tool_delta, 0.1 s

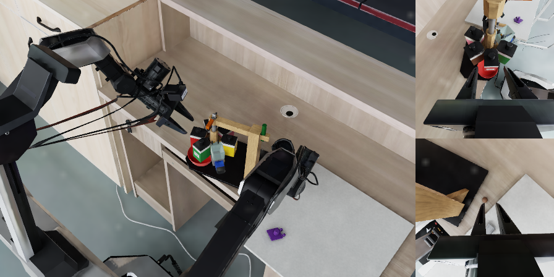R 217 1026 760, -4 70 71, 100 -1 6, 21. L -61 906 845, 76 59 -27, -33 0 -94, 51. Camera 1073, 0 75 66, 100 0 0

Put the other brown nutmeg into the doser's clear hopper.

R501497502500499500501 L500500500500500500501
